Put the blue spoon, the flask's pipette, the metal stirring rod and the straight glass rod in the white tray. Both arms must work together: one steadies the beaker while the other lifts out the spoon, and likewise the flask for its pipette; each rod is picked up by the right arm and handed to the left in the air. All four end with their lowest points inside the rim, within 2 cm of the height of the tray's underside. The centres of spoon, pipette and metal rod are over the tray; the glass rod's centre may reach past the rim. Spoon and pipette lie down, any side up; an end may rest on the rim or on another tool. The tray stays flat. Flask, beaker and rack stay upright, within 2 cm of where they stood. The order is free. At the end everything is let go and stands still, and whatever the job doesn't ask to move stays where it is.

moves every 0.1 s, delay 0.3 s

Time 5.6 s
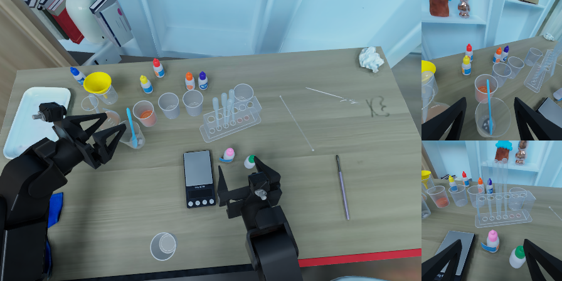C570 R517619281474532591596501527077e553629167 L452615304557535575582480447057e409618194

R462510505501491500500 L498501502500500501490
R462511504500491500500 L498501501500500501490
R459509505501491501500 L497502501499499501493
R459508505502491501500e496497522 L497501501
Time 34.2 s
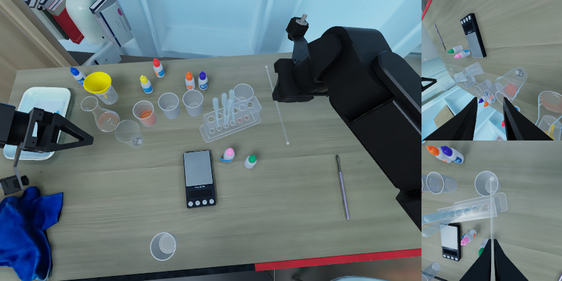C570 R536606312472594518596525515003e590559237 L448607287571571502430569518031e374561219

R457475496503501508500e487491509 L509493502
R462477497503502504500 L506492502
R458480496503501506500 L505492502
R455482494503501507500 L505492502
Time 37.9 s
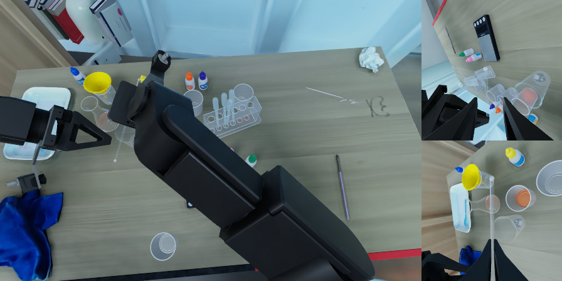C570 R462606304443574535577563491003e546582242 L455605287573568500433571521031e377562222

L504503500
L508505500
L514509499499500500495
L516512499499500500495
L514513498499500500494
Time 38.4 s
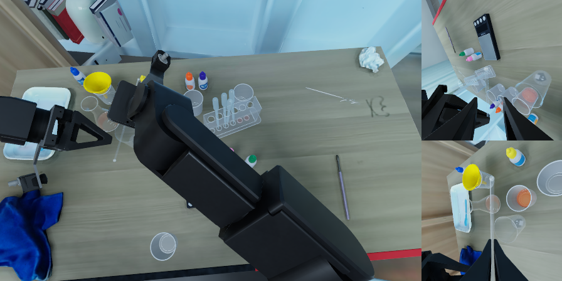C570 R462606304443574535577563491003e546582242 L456605287573568501433571521031e377563222

L510514498499500501494
L503513497498500501494
L502511496498500501494
L502510496498500501494
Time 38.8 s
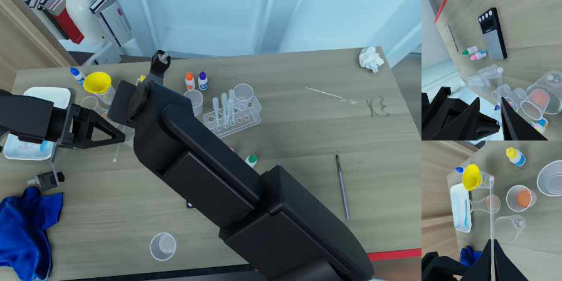C570 R463606304443574535577563491003e546582242 L461605289574567502434572521023e380564225

L503510495498501500494
L503509495499501500494
L503509496499501500495
L503507495499501500495
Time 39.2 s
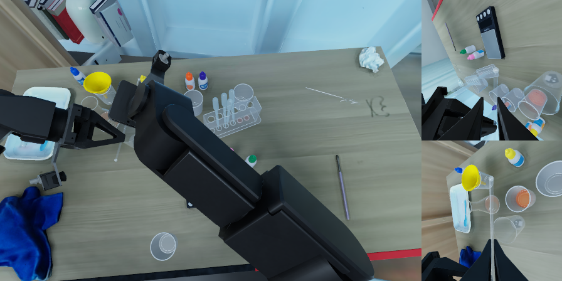C570 R463606304443574535577563491003e546582242 L461606289574568502433572520014e380565225

L501504498499501500495
L498501500500500501495
L498500501
hold
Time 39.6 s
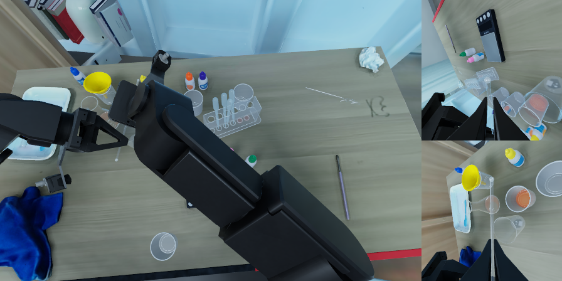C570 R463606304443574535577563491003e546582242 L462608288574567501434572520004e381566225

hold
L499498500501500500507
R500500500500500500524
R500500500500500500524
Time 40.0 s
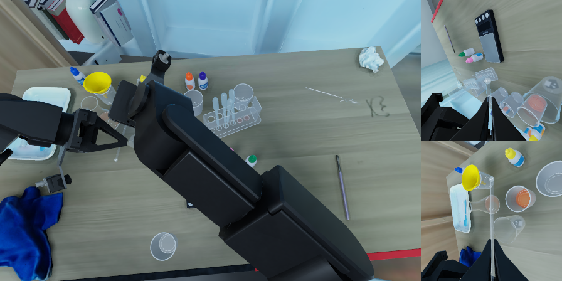C570 R463606304443574535577563491003e546582242 L462609288573568501433572519003e381566225

R500500500500500500515
L497500502
L498501501
L498501501
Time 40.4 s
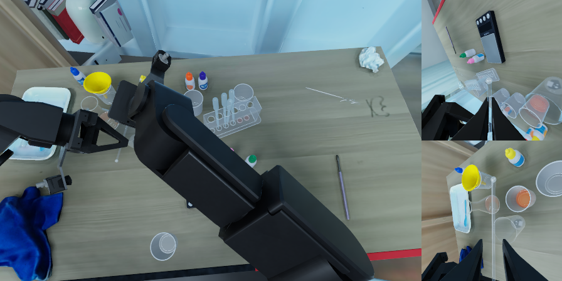C570 R463606304443574535577563491025e546582242 L463608287574567500434572520003e381566225

hold
R504495498 L493500503500499502500
R508490495 L487501504500499503500
R515484493 L474503506499499506500
R522482493501499499500 L461505510500498510500
R534490495500500497507e532490502 L455504514501496511500
R538495496500499495507 L456503512500496510500
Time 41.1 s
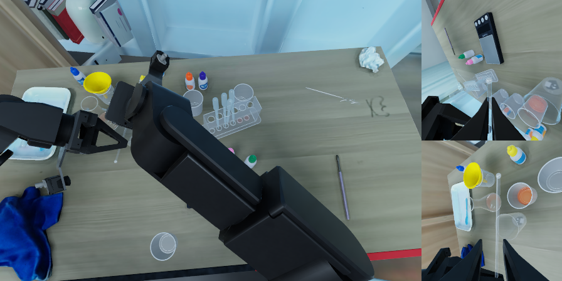C570 R463603301442574534577564491025e548582242 L460610287571570498432570521003e380565225

R541500496501498493500 L458506510500497509500
R541503495500499493500 L458507510500497510500
R540505494499499493500 L457507509500497510500
R539504494499498493500 L458506509500497510500
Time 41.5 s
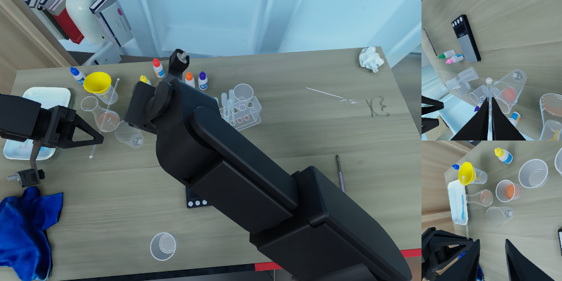C570 R476601299445577532579560490031e558579242 L445612291561579501422559520003e377560223

R539504494500498493500 L458508509500496510500
R540505494500499493500e530495492 L458509508500497510500
R540507493499499494500e529496491 L457509507500497510500
R538509493498499494500 L457509507500496509500e497486500
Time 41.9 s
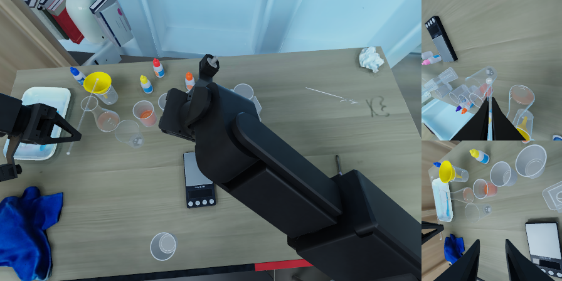C570 R490604296451582529584553490031e570577240 L431616294549587502414548519003e375557223

R540511492498498493500 L457510507500496509500e498486501
R540512492498498493500 L456511506500497510500
R540511492498499493500 L458512505500497510500
R540511492498499493500 L458513504500496510500
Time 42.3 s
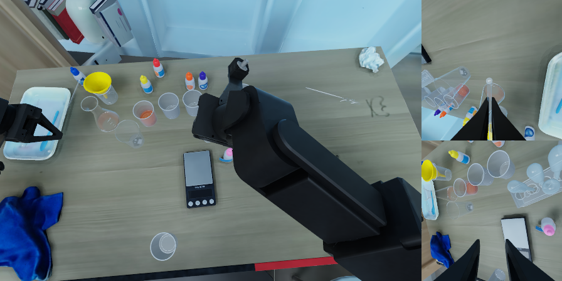C570 R504606294457586526588547491031e580574236 L417620296537593503409536518003e375555223

R540511492498499493500 L458513505500496510500
R540511492498499493500 L458513505500496510500
R540511492498499493500e524495485 L460515504500496510500
R540511491497499494500e523495484 L464517504500497509500
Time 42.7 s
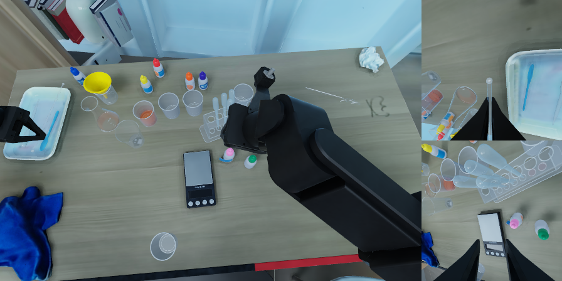C570 R518610291463590523591540491031e590572232 L403626297524597504404523517003e375553223

R539511491497499494500 L475516503500498507500
R541514490497500494500 L486515502499498505500
R541517489497500493500 L497510501
R541517488496499493500 L500505501
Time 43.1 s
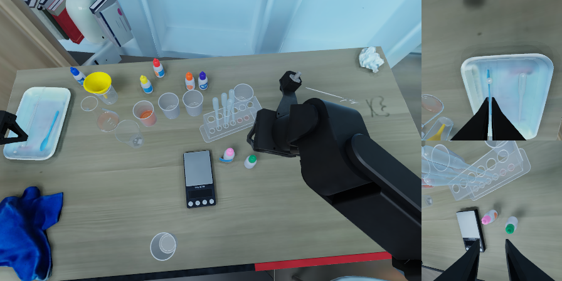C570 R531611290469593521594533493031e598569227 L388632299511599506401511513003e375553224

R541517488496499493500 L500502500
R542517490497500493500 L500502500
R543519489496500493500 L500502500
R544520489496501492500
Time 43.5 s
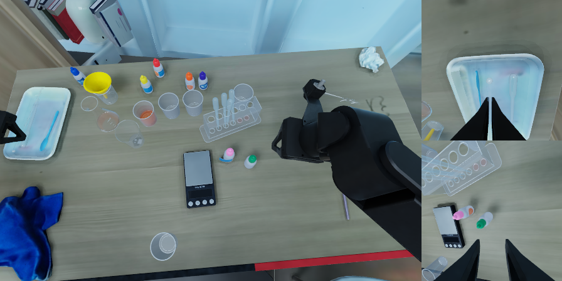C570 R544615287475595518596526495031e605566222 L388633300510599506401509513003e377554225

R547520490496502492500
R546520490495502493500e515487487
R547521490495502492500e514487487
R548519490496501491500
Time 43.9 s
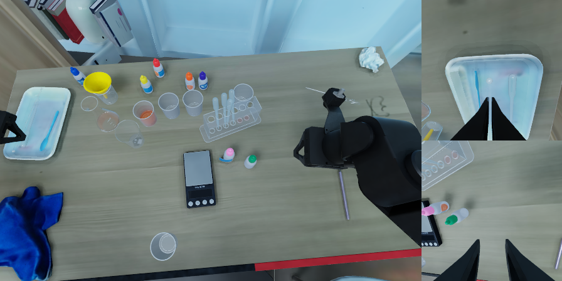C570 R557619284482597515598519497031e611563216 L388633300509599506401509512003e377554225

R545513494498501493500
R543514493497502493500
R534512494497503494500 Le501496502
R528511494498502495500 Le501495502
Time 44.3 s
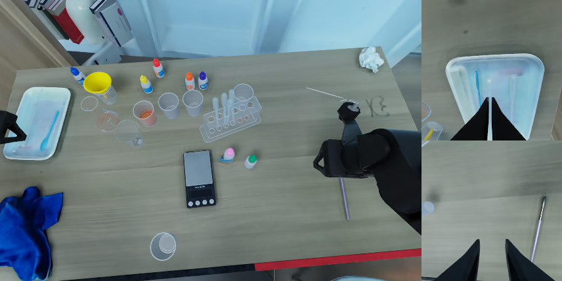C570 R570626280489599510599511499031e615560212 L388634300509599506401509513003e377554225

R525511495498501496500
R527512493497502496500 L500494504
R526513493497503496500 L500494504
R522512492498502496500 L500496503
